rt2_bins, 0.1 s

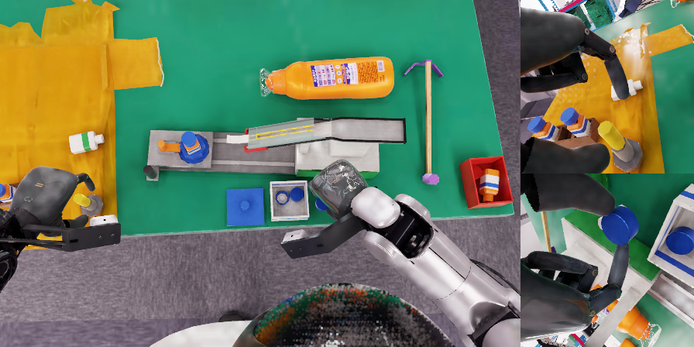R 313 -121 75, 7 -2 -100, 82 57 4, 27, tips 26 125 113, 34 127 152, 23 95 76, -2 102 77, -25 106 74. L 308 335 133, 6 -16 -99, -98 16 -9, 46, tips 48 -119 121, 49 -138 149, 20 -97 66, 0 -104 68, -17 -108 66. Camera 145 9 985, 24 0 -97, -1 -100 0

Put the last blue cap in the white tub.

0 127 136 125 130 128 130 196 128 128 128 128 128 128 128 128 128 128 128 128 128 128 128 128 128 128 128 128 128 128 128 128 128 128 128 128 128 128 128 128 128 128 128 128 128
